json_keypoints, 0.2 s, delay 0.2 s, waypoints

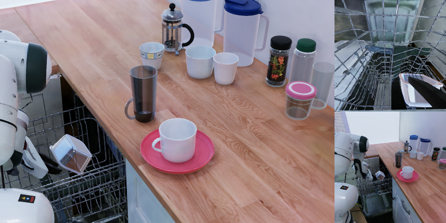R 437 452 -214, 62 -20 -76, 29 96 -2, 30. Camera -201 -610 798, 62 56 -55, 67 -74 0
{"arm": {"points": [363.3, 476.1, -122.9, 430.1, 428.2, -213.8, 444.7, 476.1, -214.6]}}

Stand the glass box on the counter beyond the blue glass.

{"arm": {"points": [392.9, 470.4, -158.2, 460.8, 423.5, -248.9, 474.6, 472.0, -249.6]}}
